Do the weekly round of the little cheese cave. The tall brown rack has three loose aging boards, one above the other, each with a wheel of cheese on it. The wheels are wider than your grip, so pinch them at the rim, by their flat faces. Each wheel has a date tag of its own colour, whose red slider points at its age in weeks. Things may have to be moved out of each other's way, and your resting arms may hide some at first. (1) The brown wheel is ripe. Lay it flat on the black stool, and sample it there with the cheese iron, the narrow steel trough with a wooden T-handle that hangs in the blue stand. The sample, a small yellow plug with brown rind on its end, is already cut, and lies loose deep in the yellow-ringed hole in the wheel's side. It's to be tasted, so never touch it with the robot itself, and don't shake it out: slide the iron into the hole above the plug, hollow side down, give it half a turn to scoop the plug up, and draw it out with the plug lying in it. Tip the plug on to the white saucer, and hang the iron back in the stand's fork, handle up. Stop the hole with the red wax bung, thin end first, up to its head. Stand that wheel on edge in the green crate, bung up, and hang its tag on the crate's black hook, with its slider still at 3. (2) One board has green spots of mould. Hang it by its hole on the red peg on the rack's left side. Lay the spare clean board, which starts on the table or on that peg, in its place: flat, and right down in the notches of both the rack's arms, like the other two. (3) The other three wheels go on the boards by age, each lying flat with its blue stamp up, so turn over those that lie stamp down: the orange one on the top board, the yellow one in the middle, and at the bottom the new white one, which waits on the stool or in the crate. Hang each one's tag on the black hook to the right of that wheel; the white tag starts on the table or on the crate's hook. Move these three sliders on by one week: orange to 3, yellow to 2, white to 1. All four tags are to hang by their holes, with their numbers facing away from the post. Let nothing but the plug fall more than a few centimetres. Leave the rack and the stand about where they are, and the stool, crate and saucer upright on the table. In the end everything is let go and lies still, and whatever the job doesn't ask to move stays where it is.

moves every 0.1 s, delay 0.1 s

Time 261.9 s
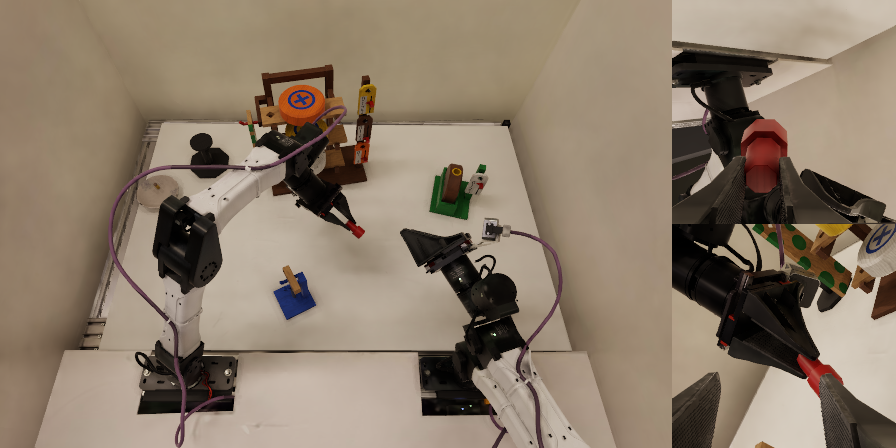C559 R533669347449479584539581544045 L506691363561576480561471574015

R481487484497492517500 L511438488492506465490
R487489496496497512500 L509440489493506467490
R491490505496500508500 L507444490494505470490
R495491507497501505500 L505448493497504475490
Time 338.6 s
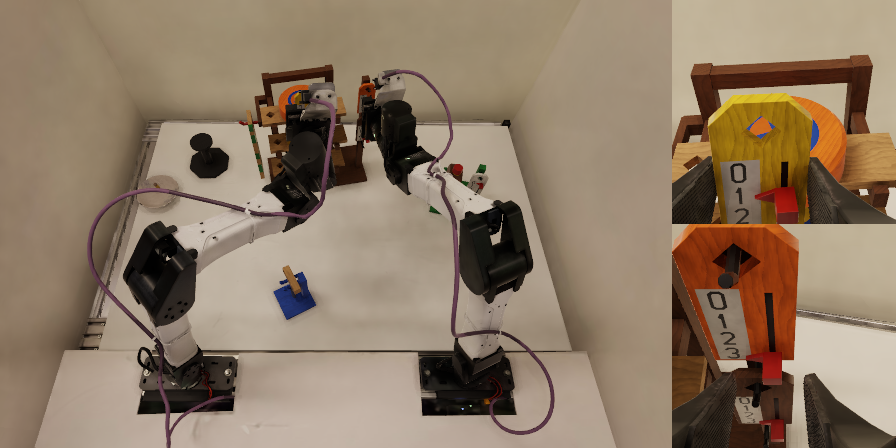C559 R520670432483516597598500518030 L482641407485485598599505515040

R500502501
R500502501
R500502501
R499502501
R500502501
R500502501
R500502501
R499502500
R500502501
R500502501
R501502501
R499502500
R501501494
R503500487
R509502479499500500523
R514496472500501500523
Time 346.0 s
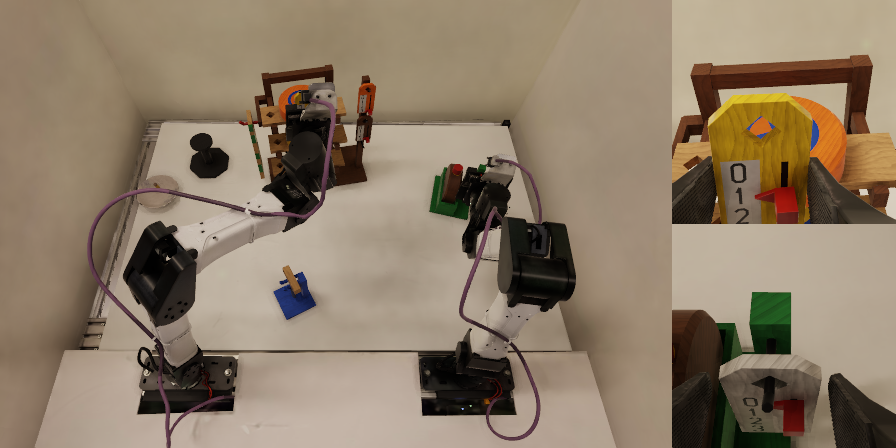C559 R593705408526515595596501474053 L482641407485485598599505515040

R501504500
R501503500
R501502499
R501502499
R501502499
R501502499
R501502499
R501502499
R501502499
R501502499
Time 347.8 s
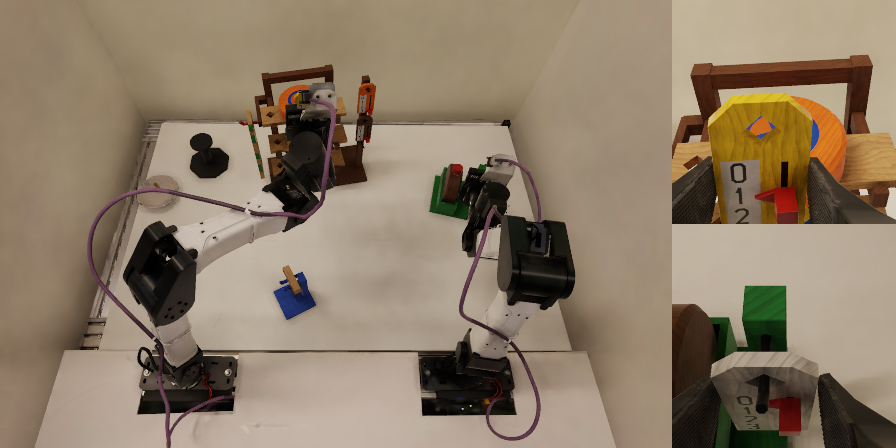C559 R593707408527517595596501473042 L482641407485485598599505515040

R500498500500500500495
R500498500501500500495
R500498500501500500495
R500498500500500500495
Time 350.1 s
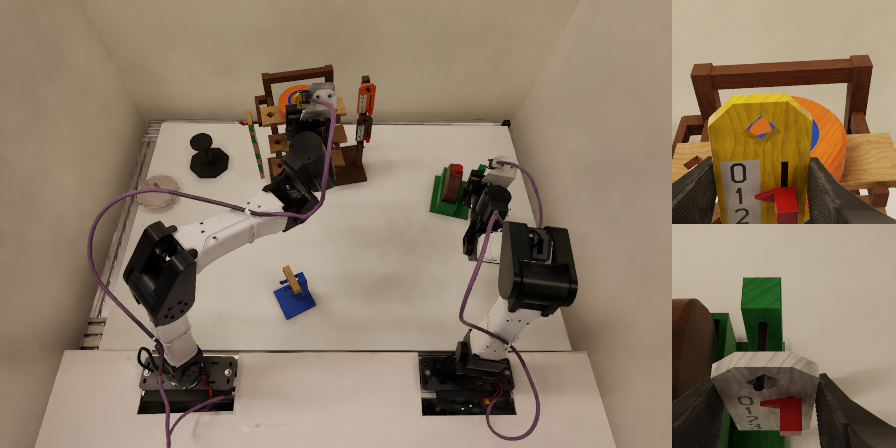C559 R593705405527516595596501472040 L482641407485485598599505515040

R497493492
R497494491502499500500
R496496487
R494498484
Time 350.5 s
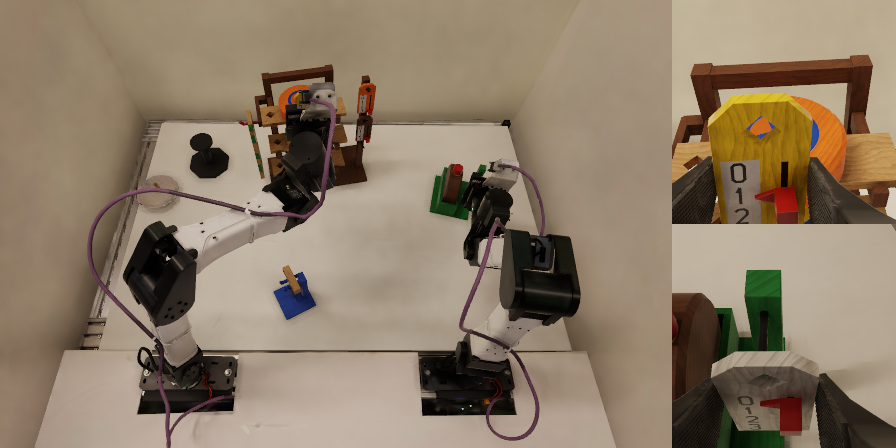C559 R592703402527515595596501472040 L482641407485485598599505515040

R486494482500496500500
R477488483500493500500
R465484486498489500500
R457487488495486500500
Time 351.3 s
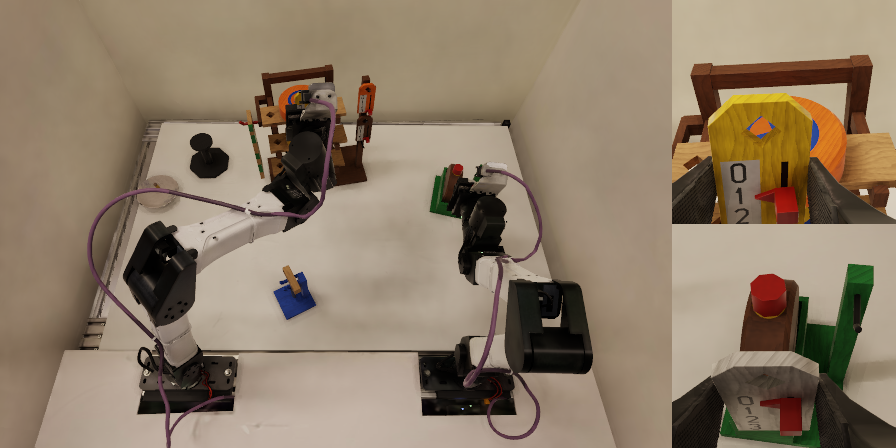C559 R576694393513514598599501487040 L482641407485485598599505515040

R452506513493489499500
R453503520495491499500
R455507523495492499500
R470508518496496500500
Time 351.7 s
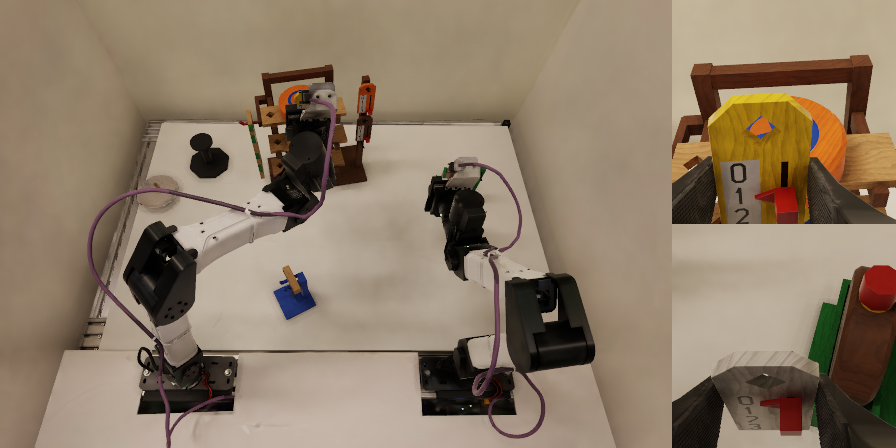C559 R561695396500520598600500500040 L482641407485485598599505515040

R471507518497496500500
R468505520498496500500
R459505526498495501500
R467504521498496501500
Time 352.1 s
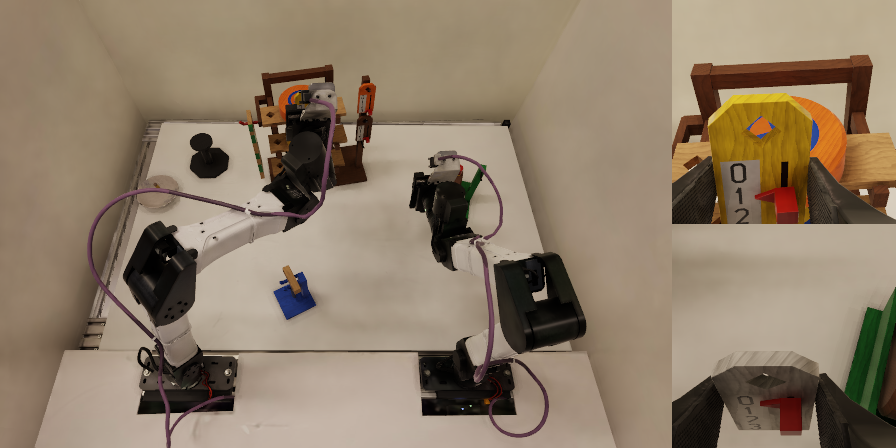C559 R551698401495524597600499506040 L482641407485485598599505515040

R468504520498496501500
R467505520498496502500
R458506524498495502500
R466507519497496502500
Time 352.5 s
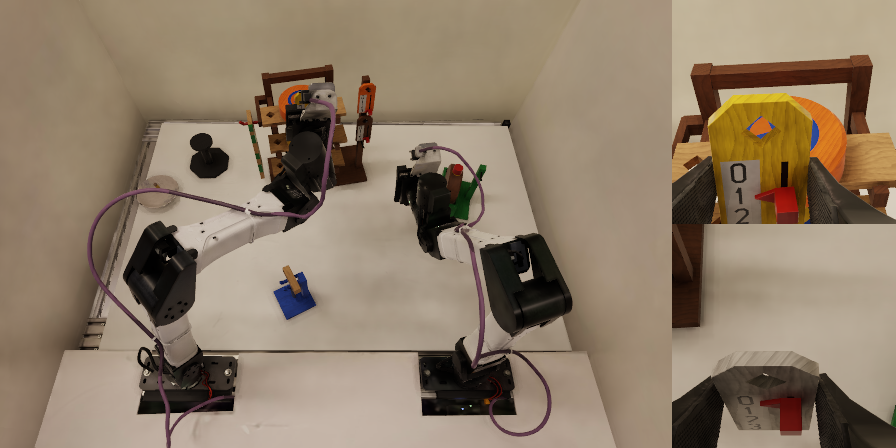C559 R542699406490524596599498511040 L482641407485485598599505515040

R466508518497496501500
R465508519497496501500
R459508523497495501500
R465510517497496501500
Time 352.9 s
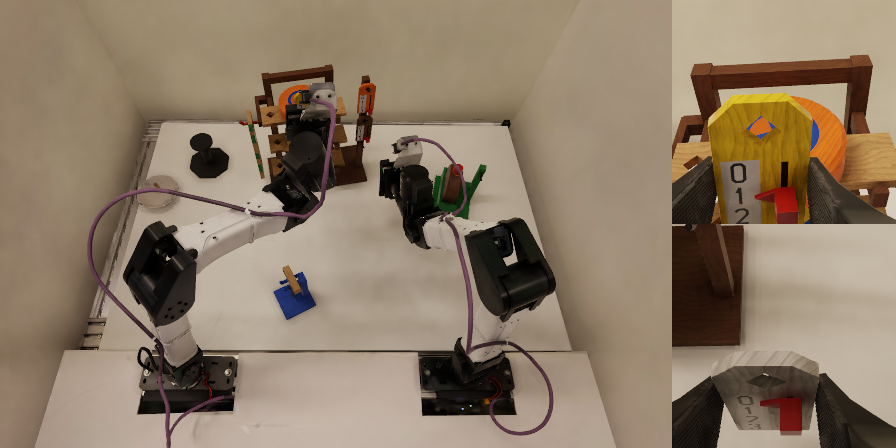C559 R532700412485526596599499516040 L482641407485485598599505515040

R473510517497497501500
R479509517497498502500
R479507520498499502500
R479507518498498502500
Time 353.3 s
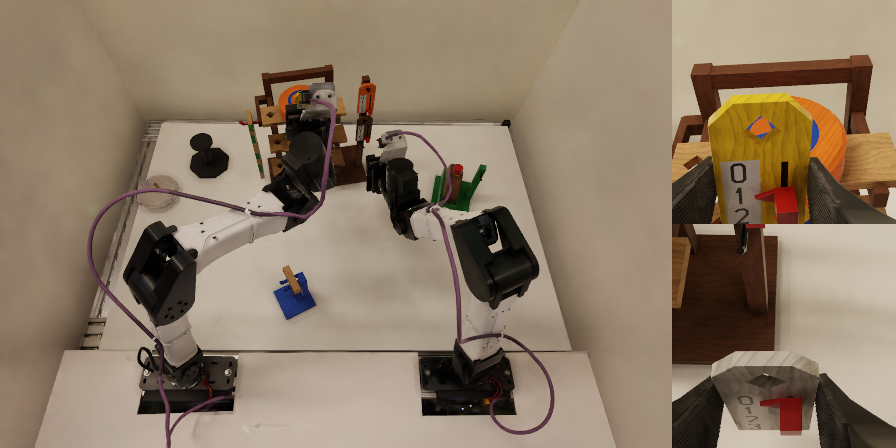C559 R525702416482527595598499519040 L482641407485485598599505515040

R482508512498498501500
R486507512
R489506512
R489506513499500502500
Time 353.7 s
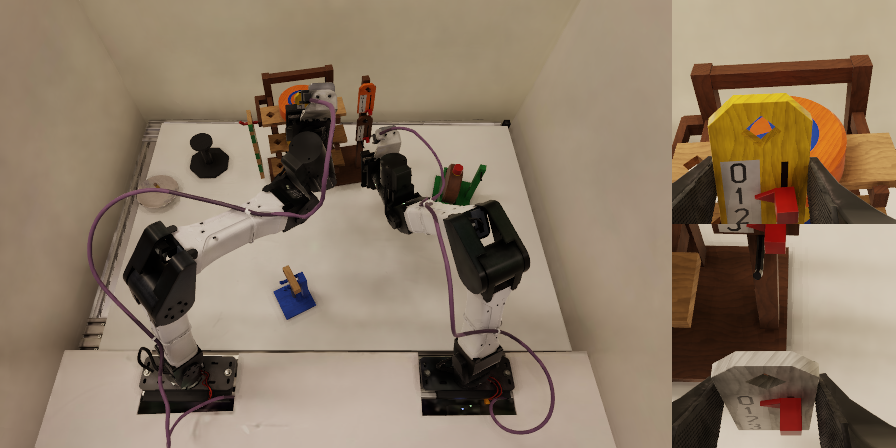C559 R522702420481527594598499520040 L482641407485485598599505515040

R490506514
R490507514
R491505514
R492505511
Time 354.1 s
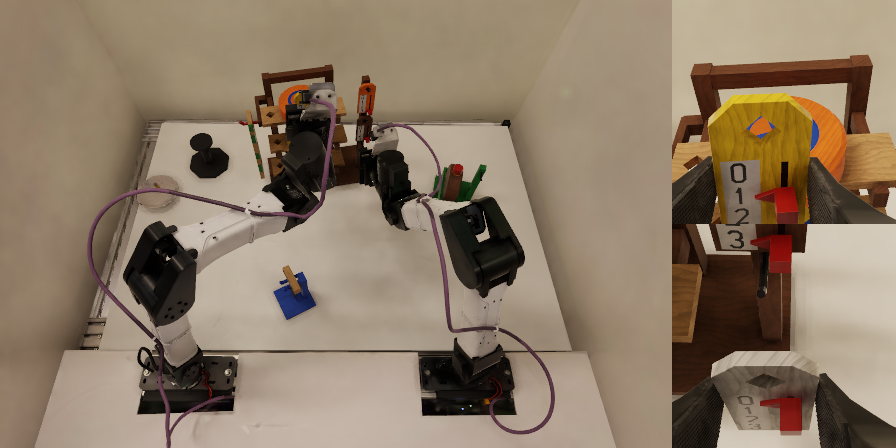C559 R521703422481527595598499520040 L482641407485485598599505515040

R494505508
R495506506
R495506505
R495506505
R495506505
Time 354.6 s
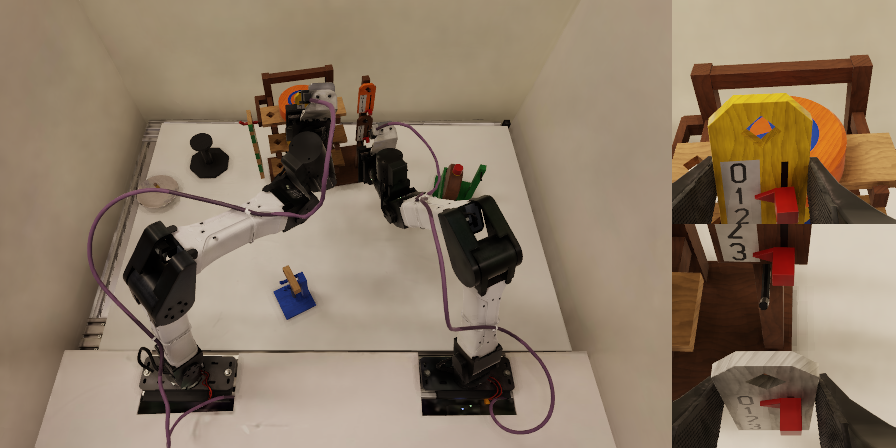C559 R521703423481526595598500520040 L482641407485485598599505515040

R495506505
R496504503
R498501501
hold
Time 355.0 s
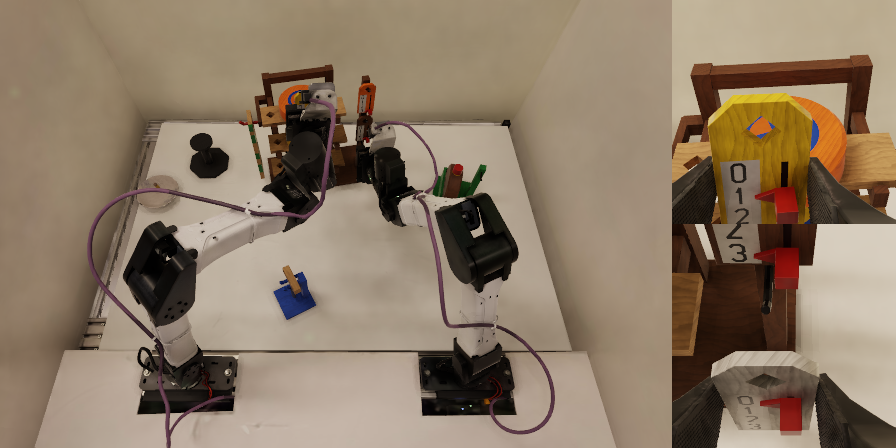C559 R520705425481528594598501519040 L482641407485485598599505515040

R498498500
R498498500
R499498500
R499498499
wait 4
R498499504501500500490
R497500507
R496500510
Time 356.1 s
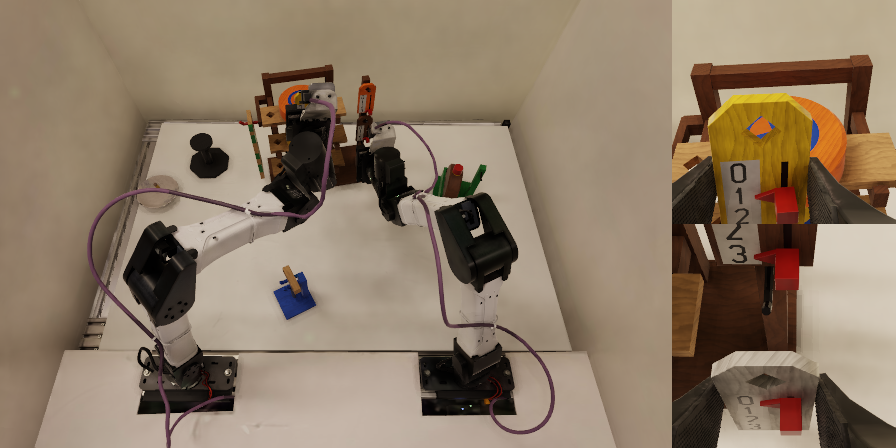C559 R520704425481527594598501519040 L482641407485485598599505515040

R497502509
R498506508
R499507508500500500490
R498507509
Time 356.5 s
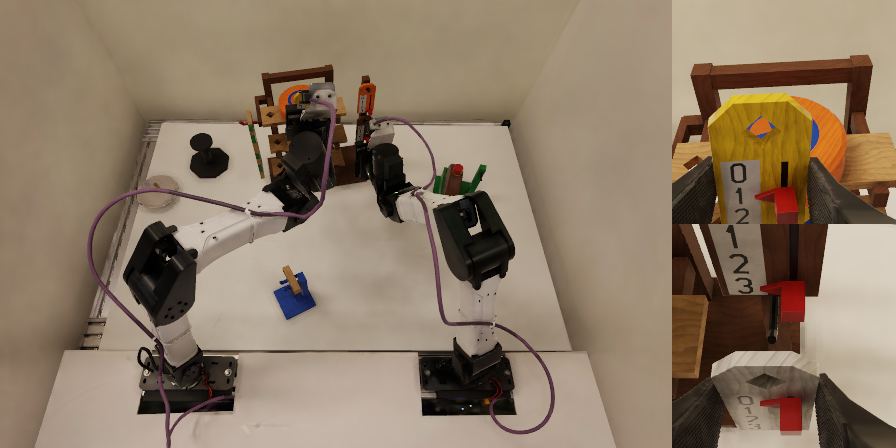C559 R518703428481526595598502519039 L482641407485485598599505515040

R499506509
R500504507
R501503505
R502503504
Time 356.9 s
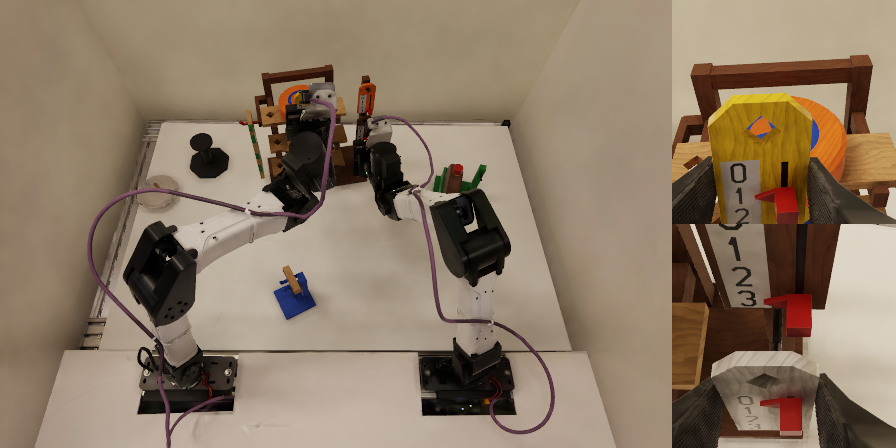C559 R518704430481526595598502519039 L482641407485485598599505515040

R502504503
R502504503
R502505503
R502504503
R502502502
hold
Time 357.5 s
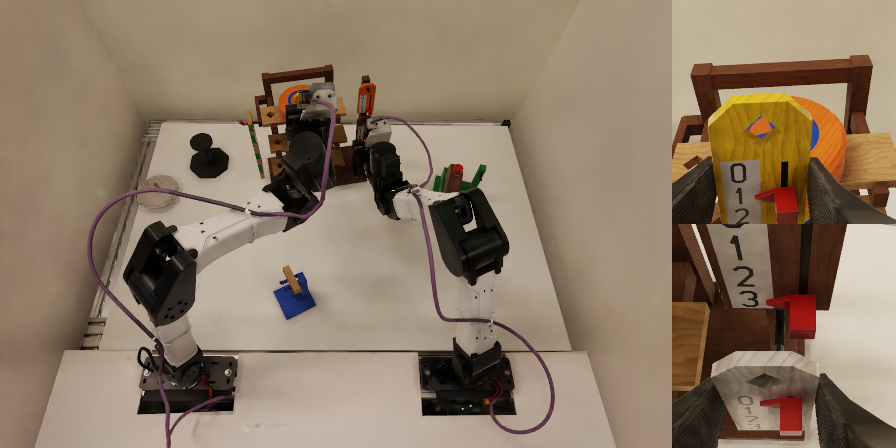C559 R517705430481526595598502520039 L482641407485485598599505515040

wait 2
R500500503
R499501505
R499502506
R500505506
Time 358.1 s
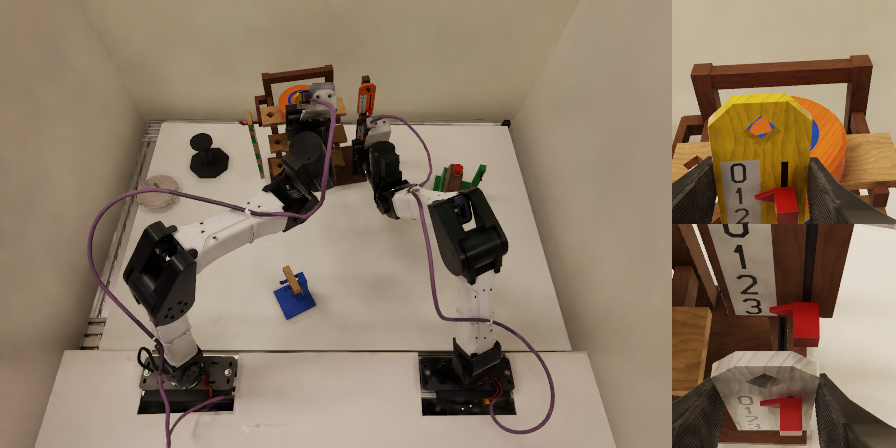C559 R517705431480525595598502520039 L482641407485485598599505515040

R501506506
R500500500
hold
R501500498
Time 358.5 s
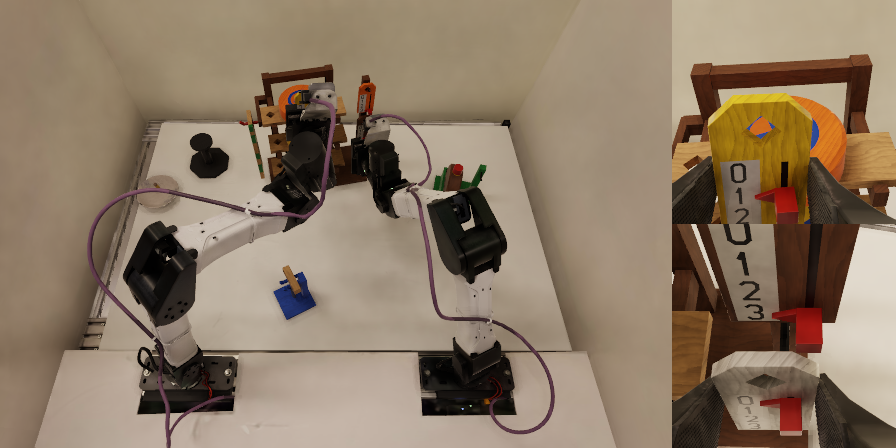C559 R517705431480525595598502520039 L482641407485485598599505515040

R501501499
R504500497
R507500496
R508499491
R510499487
R510499486
R509493486500501500490
R507486487
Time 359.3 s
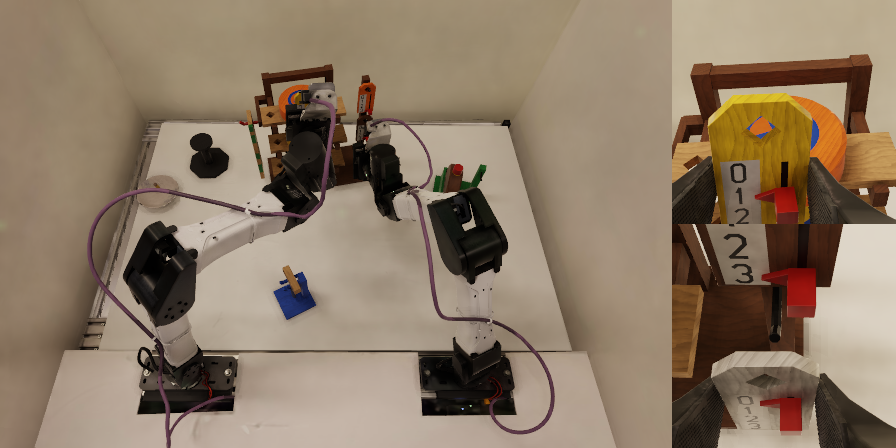C559 R518708429480529594598501520039 L482641407485485598599505515040

R507484486502500501490
R507487485
R506489486
R505491489
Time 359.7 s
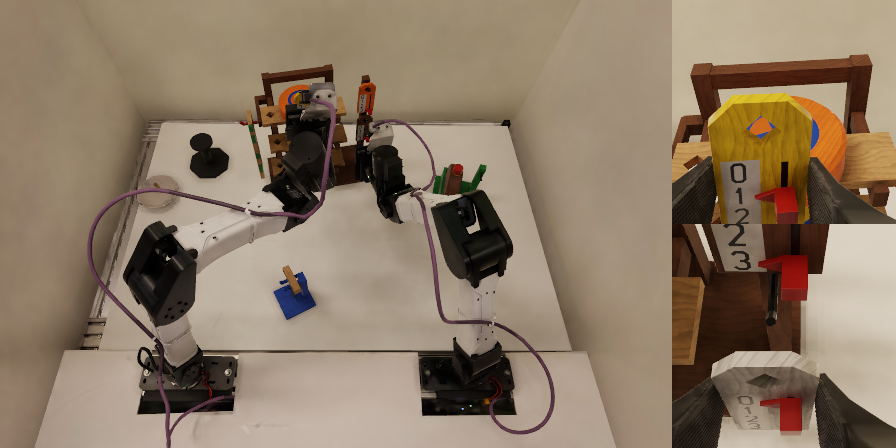C559 R519706427480529594598501520039 L482641407485485598599505515040

R504491491
R503490493
R503490493
R503489494
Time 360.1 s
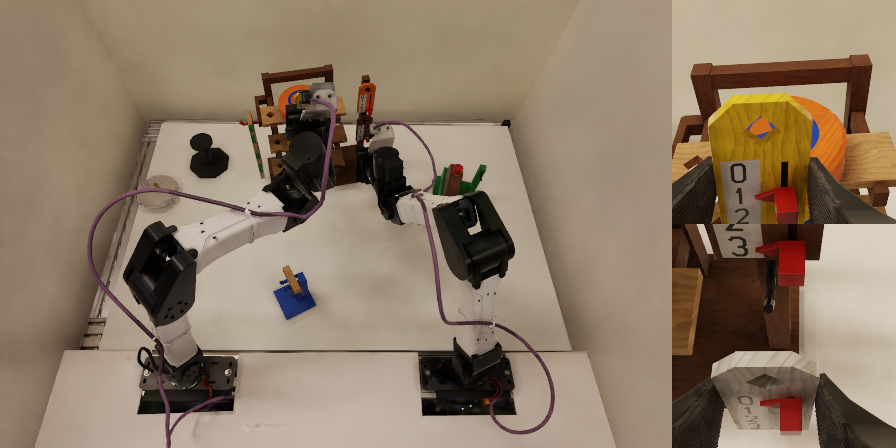C559 R519707426480529594598501520039 L482641407485485598599505515040

R504489494
R502489495
R501491498
R500496500
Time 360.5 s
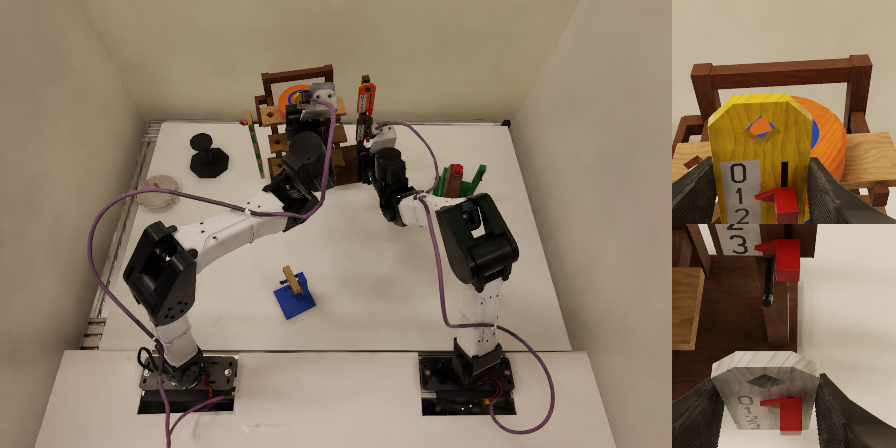C559 R520704424480528594598502520039 L482641407485485598599505515040

hold
R500504499
R500504499
R501503500
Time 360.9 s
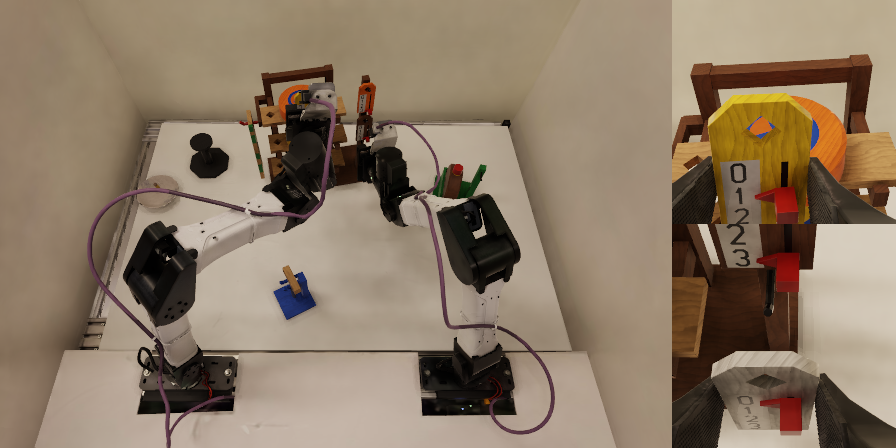C559 R520703424480526594598502520039 L482641407485485598599505515040

R501502501
R501502501
R500502500
R500502500
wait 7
R499502505
R498502508
R497502511
R496502511
R497502512
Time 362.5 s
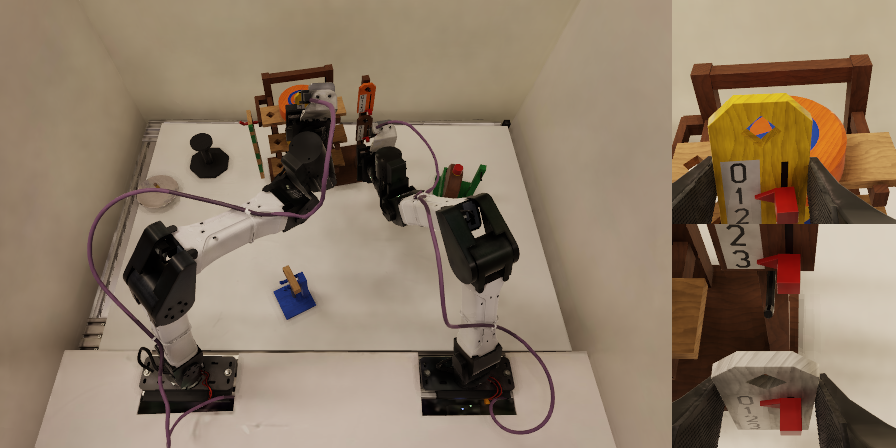C559 R520703425480526594598502520039 L482641407485485598599505515040

R497503512
R497503513500501500490
R497504512
R499504509
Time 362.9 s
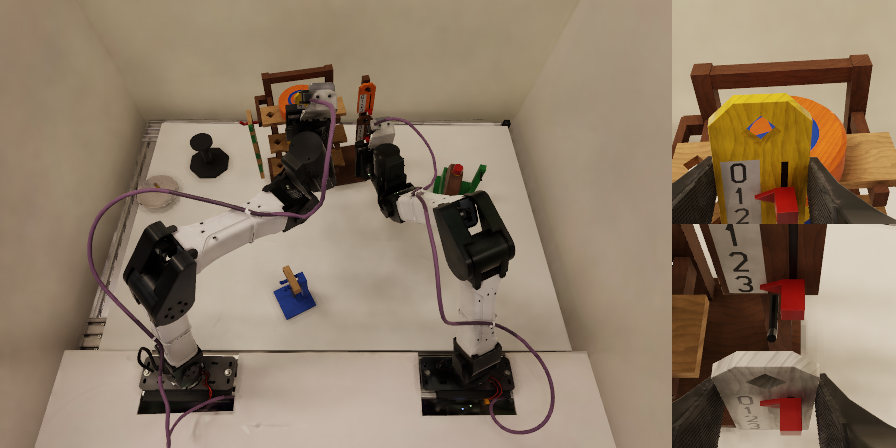C559 R519703428480525595598502520039 L482641407485485598599505515040

R500502507
R500500506
R500500506
R500500506
R500500506
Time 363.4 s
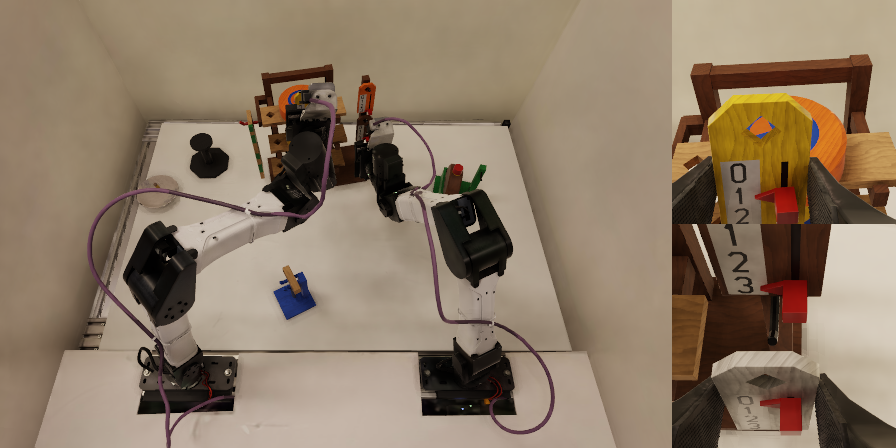C559 R518704429480525595598502520039 L482641407485485598599505515040

R501502504
R502504502
R502504500
R501503500
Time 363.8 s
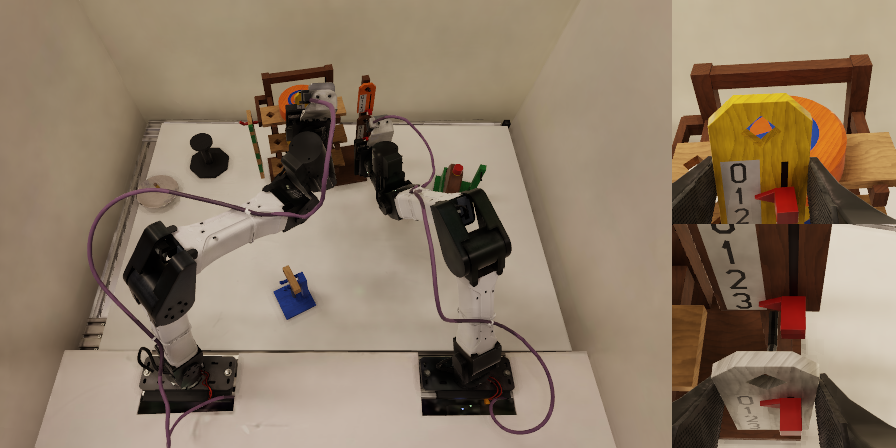C559 R519704430481526595598502520039 L482641407485485598599505515040

hold
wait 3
R499500503
R499502505
R499502505
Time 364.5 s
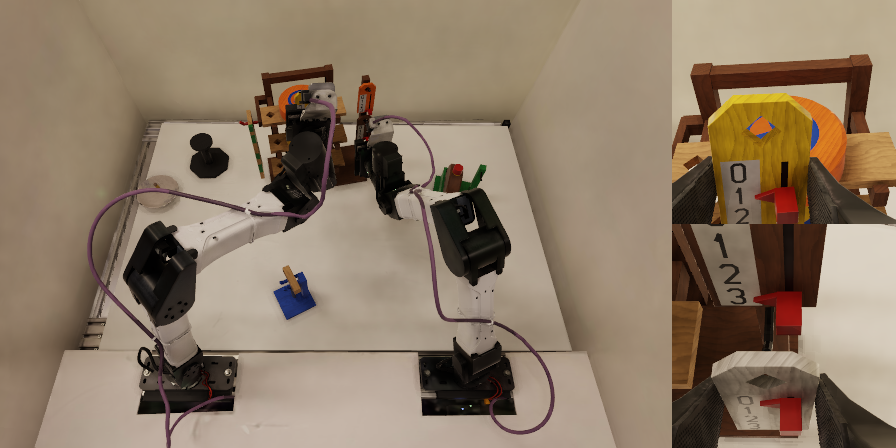C559 R519705430481526595598502519039 L482641407485485598599505515040

R500504506
R500504506
R499504507
R498505507
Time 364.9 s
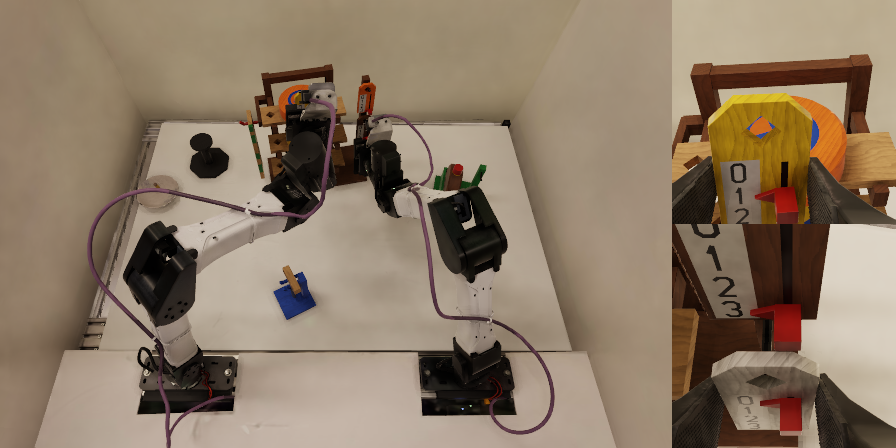C559 R518706433481526595598502519039 L482641407485485598599505515040

R498504507
R497502508
R499501506
R499502506501500500490
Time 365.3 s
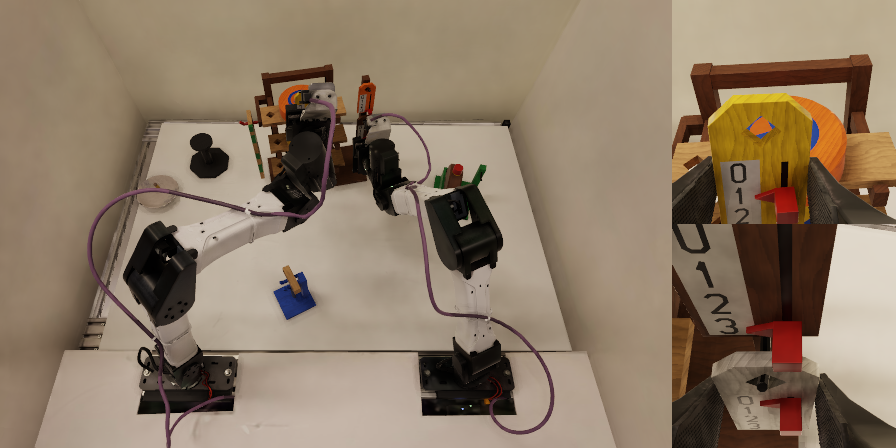C559 R518707435482526595598502519039 L482641407485485598599505515040

R498503506
R498503505
R499501503
hold
